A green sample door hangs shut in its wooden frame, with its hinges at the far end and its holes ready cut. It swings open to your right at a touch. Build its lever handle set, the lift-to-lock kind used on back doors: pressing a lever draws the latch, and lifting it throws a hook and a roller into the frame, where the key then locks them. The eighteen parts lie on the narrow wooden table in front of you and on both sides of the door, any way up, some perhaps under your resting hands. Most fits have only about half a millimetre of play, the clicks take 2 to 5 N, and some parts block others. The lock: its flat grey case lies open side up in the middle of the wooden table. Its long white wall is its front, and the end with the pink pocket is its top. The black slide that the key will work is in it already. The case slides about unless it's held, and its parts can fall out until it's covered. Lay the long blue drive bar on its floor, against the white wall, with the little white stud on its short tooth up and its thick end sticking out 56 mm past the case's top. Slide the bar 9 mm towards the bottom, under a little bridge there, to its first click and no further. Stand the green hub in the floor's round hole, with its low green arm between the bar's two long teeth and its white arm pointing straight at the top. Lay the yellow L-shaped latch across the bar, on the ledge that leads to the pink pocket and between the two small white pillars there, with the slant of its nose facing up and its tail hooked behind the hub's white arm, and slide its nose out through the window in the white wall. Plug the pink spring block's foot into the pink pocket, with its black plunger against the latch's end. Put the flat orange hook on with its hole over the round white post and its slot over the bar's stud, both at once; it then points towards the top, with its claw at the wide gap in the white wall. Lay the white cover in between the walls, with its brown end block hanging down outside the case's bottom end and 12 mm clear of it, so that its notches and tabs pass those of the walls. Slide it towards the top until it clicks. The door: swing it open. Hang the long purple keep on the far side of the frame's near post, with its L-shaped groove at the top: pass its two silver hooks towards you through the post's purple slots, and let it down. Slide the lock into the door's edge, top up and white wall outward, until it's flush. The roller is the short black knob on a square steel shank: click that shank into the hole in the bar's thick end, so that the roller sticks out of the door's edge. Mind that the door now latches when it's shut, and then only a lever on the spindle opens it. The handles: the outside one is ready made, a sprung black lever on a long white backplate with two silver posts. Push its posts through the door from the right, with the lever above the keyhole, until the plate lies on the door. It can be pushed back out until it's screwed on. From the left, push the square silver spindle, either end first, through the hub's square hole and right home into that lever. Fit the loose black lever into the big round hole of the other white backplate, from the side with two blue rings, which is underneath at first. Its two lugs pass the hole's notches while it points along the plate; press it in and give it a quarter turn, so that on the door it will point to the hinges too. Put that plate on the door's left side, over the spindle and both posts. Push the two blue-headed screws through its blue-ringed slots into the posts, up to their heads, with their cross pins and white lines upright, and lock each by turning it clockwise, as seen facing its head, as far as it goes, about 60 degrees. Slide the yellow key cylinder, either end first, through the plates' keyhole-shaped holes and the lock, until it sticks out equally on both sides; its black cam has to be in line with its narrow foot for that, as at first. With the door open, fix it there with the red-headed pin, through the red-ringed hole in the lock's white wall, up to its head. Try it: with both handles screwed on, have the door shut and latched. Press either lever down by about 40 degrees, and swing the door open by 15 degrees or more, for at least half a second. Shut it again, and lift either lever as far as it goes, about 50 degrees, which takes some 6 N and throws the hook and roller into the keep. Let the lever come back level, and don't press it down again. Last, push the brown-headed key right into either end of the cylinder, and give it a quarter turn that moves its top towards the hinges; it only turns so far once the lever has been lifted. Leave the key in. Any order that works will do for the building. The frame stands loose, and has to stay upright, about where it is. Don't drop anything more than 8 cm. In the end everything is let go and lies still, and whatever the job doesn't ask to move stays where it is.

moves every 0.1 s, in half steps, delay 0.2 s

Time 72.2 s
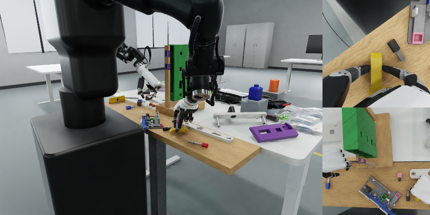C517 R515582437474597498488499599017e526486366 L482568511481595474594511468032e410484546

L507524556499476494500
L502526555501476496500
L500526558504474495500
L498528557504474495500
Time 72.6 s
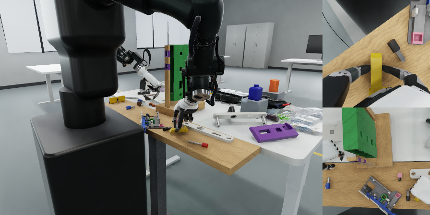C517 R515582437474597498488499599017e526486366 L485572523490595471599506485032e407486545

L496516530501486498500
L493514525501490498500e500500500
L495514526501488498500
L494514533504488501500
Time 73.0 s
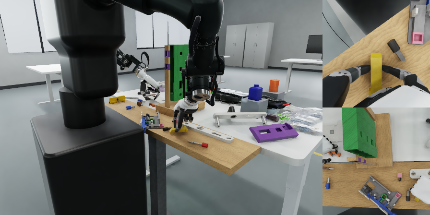C517 R515582437474597498488499599017e526486366 L485576532497596471600502499032e405488545

L495510526503490500500
L495510519501492498500
L493510515501494498500
L494508513502494501500
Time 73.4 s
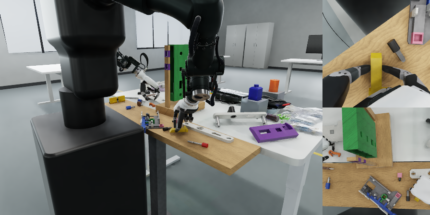C517 R515582437474597498488499599017e526486366 L485578537501596473600501506032e405488545

L494508511
L496508512500496500500
L497508510501496498500
L494506508
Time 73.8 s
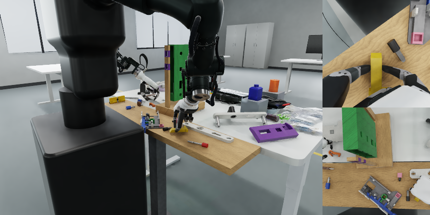C517 R515582437474597498488499599017e526486366 L484579540502597474600501510032e404489544

L495504503
L496504502
L497504500
L497504500
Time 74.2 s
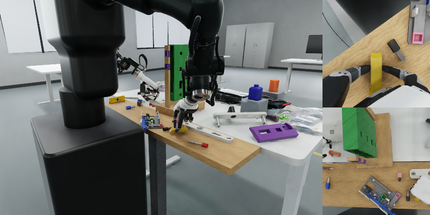C517 R515582437474597498488499599017e526486366 L484579541503597475599500511032e404489544

hold
hold
hold
hold
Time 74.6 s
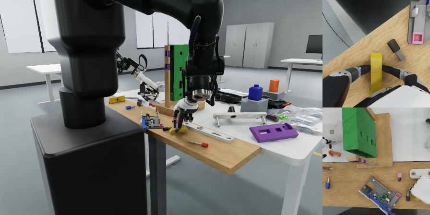C517 R515582437474597498488499599017e526486366 L484580541503597475599500511032e404489544

R500504500
R500510500501502498490
R500510500
R498508499
R498506499
R497506500
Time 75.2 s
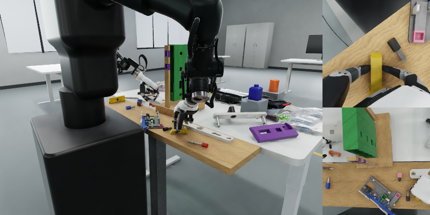C517 R516583437475597499489498599017e526487366 L484580541503597475599500511032e404489544

R497506500
R498504499
R500500500
hold
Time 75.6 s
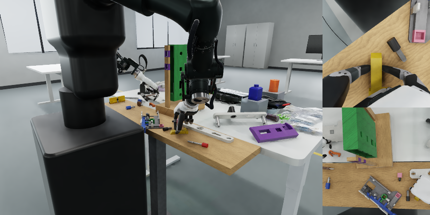C517 R516584437475597499489498599017e526488367 L484580541503597475599500511032e404489544

R500498500
hold
R500498500500500500516
R500498500500500500516
R501500498500500500513
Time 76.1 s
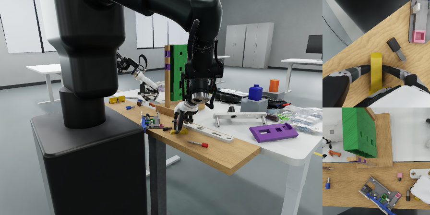C517 R515584437475597499489498599017e526488367 L484580541503597475599500511032e404489544

R501500498500500500505
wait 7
R503490500
R503478500
R502470501500498500512
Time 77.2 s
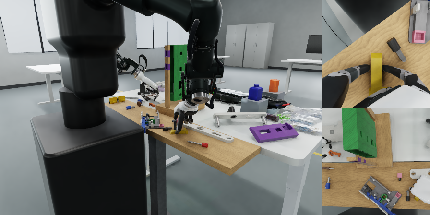C517 R515584437475597499489498599022e526487367 L484580541503597475599500511032e404489544

R504470501499496502512
R504482501499498502508
R503494502
hold
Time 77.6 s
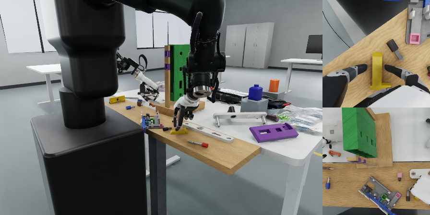C517 R516579437474597498487499599029e527484365 L484580541503597475599500511032e404489544

hold
R497504500
R497508500
R497512500
R494514501
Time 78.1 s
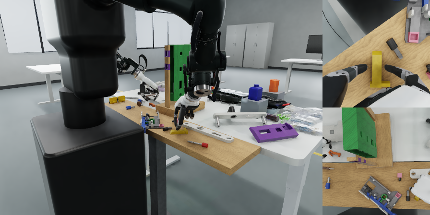C517 R516579437474597498487499599030e527484366 L484580541503597475599500511032e404489544

R493512499
R494512501
R496514502
R494512501
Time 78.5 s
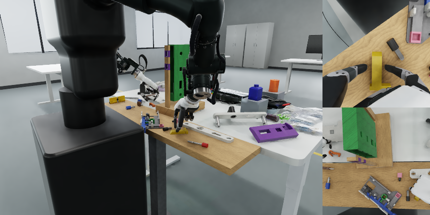C517 R516581437474597498487499599030e527486366 L484580541503597475599500511032e404489544

R493512499
R496512499
R497508500
R497504500
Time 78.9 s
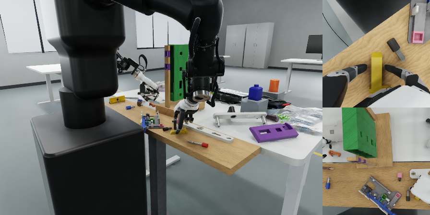C517 R516583437474597498488499599030e526487367 L484580541503597475599500511032e404489544

R497502500
R497502500
R496502499
R496500499
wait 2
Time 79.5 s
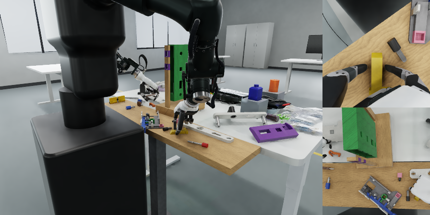C517 R515584437474597498487499599030e526487367 L484580541503597475599500511032e404489544

hold
hold
R500500500500502500468
R500500500500502500468
R500500500500500500488
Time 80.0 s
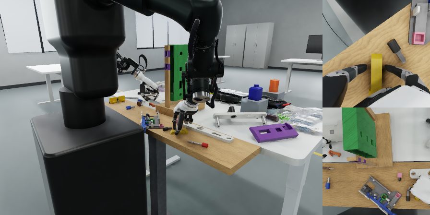C517 R515584437474597498487499599024e526488367 L484580541503597475599500511032e404489544

R500500500500500500488
R502500501498500499488
R503500500
hold
hold
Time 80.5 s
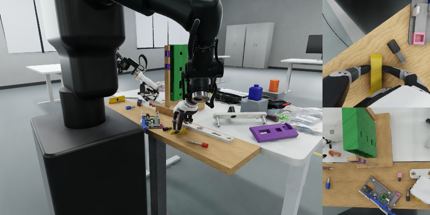C517 R515584437474597498488499599017e526487367 L484580541503597475599500511033e404489544

hold
R496472502
R491446505
R470450519502502501490
R451468527500504500490
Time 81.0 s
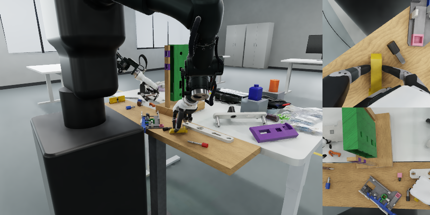C517 R514581437474597497487500599017e527486366 L484580541503597475599500511033e404489544

R439480529
R434484532500502503490
R430486534
R430484531502500504490
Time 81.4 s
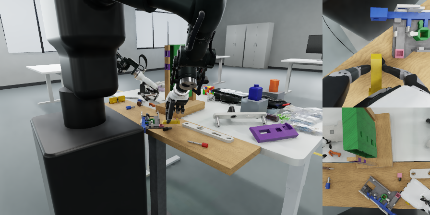C517 R506574442475597497490500600017e527484366 L484580541503597475599500511033e404489544

R436486529
R445492525500502503490
R451492523e490530510
R458494518e489526507
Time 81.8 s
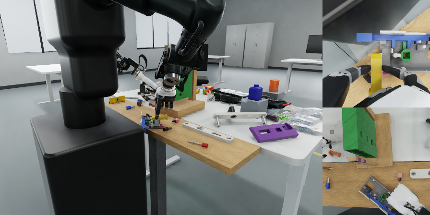C517 R495572448474597498492500600017e526488368 L484580541503597475599500511033e404489544

R464496513
R475504509
R485510506
R492514504
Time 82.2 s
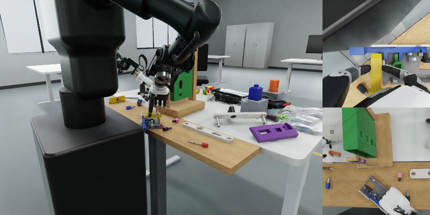C517 R488571451474596498493500600017e525492370 L484580541503597475599500511033e404489544

R493512502
R493512502
R493512502
R492512504
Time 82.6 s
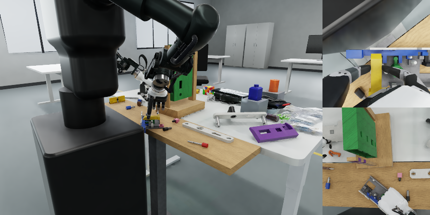C517 R487574451474596498493500600017e524494371 L484580541503597475599500511033e404489544

R493506502
R493502502
R494500501
R496500502
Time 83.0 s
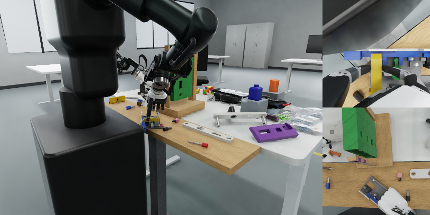C517 R487576451474596498492500600017e524495372 L484580541503597475599500511033e404489544

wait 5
R498504499
R498510499502502501490
R500512497
R500510497
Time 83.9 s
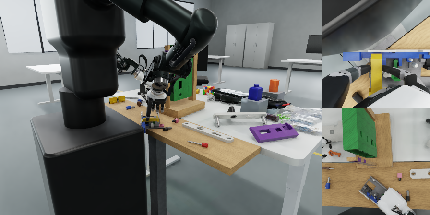C517 R486576452473596499493499600017e524496372 L484580541503597475599500511033e404489544

R500506500
R498506499
R498506499
R498506499
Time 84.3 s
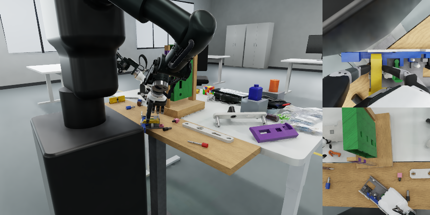C517 R486578452473596499493499600017e523496372 L484580541503597475599500511033e404489544

R500508500
R498508499
R498508499
R498506499
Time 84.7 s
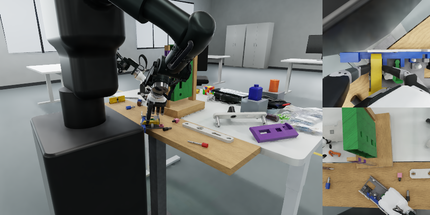C517 R486579452473596499493499600017e523497372 L484580541503597475599500511033e404489544

R498506499
R498506499
R498506499
R498504499
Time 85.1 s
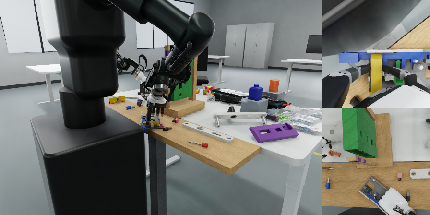C517 R486580452473596499493499600017e522498372 L484580541503597475599500511033e404489544

hold
hold
R500500500
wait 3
R498500499
R497498500
R493498499
R490498500
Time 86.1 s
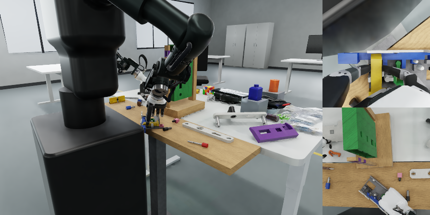C517 R486581452473596499493499600017e522498373 L484580541503597475599500511033e404489544

R489498501
R489500501
R487500500
R488498499
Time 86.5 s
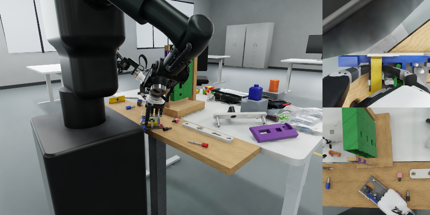C517 R485581451473596499493499600017e522498373 L484580541503597475599500511033e404489544

R486498499
R490498500
R492498501
R494498501
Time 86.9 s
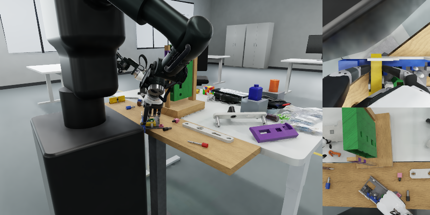C517 R483581451473596499493499600017e521499373 L484580541503597475599500511033e404489544

hold
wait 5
R502500501500500500514
R502500501500500500514
R502500501500500500512
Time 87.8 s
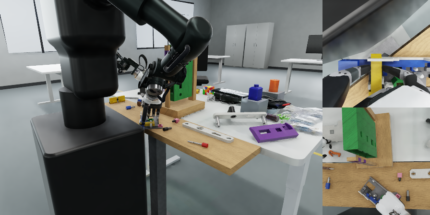C517 R482580451473596499493499600017e521499373 L484580541503597475599500511033e404489544

R502500501500500500505
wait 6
R501488498
R501478498
R512460501501498498508
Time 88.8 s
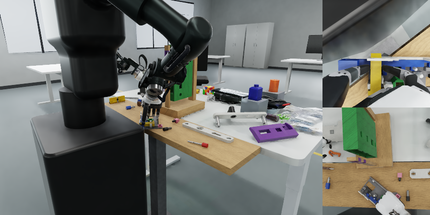C517 R482580451473596499493499600020e522499373 L484580541503597475599500511033e404489544

R520450503502494497508
R543454513507482491515
R561466520510472487514
R552482515506482489509
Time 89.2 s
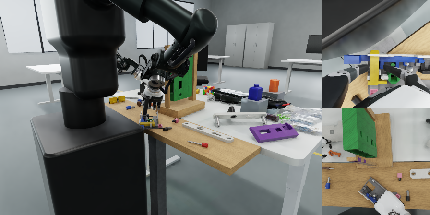C517 R483572452473596499489498599026e524495372 L484580541503597475599500511033e404489544

R556490516506482489500
R561494520509472489500
R579496526511470486500
R577500528511470486500
